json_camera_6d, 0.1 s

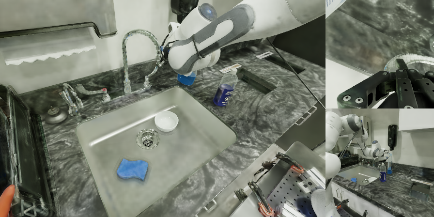R -15 -209 768, -43 21 88, -54 72 -44, 0. Camera 492, 8 -71 -70
{"arm": {"position": [-0.015, -0.209, 0.768], "rotation": [0.726, 0.658, 0.200, -0.536, 0.723, -0.435], "gripper": 0.000}}

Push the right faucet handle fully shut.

{"arm": {"position": [-0.009, -0.206, 0.760], "rotation": [0.725, 0.658, 0.204, -0.535, 0.724, -0.434], "gripper": 0.000}}
